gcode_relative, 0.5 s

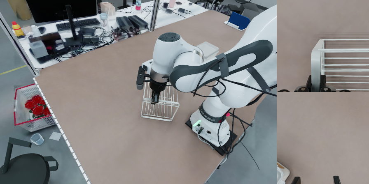R 525 -193 373, 25 17 -95, 57 -82 0, 49. L 215 758 162, -1 -1 -100, 68 -73 0, 12. Camera -51 1148 750, 46 -47 -75, -64 -76 8

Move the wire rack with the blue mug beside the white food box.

T1 G91 G1 X0.0 Y0.0 Z0.0 A0.0 B0.0 C0.0 S48.4
T2 G91 G1 X6.8 Y-6.6 Z7.5 A0.0 B0.0 C0.0 S0.0
